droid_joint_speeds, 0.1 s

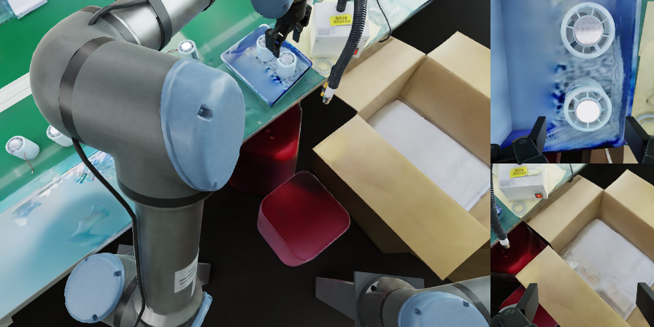R joints -73 -55 -111 -76 82 14, 379 -369 425, 48 -1 -88, 0 -100 1, 87. L joints -105 -126 -74 -71 90 -64, 657 -13 120, 0 0 -100, 74 -67 0, 72. Camera 69 2 763, 33 9 -94, 11 -99 -6

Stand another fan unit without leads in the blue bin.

[0.00, 0.00, 0.00, 0.00, 0.00, 0.00, 0.00, 0.23, 0.47, -0.67, 0.20, 0.00, 0.28, 0.18]
